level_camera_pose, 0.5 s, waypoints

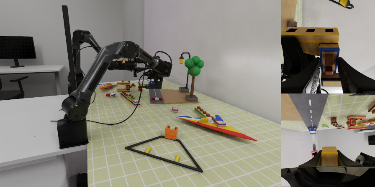R 73 177 980, -21 33 92, -98 -6 -21, 31. L 39 105 968, 100 -2 -5, 0 -94 33, 31. Camera 319, 0 28 96, 100 -1 0
R518544495479533592402494479031 L510526492600498495500406533031

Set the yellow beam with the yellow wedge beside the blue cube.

R519544495480533592402494480000 L510525493600498494500406534047
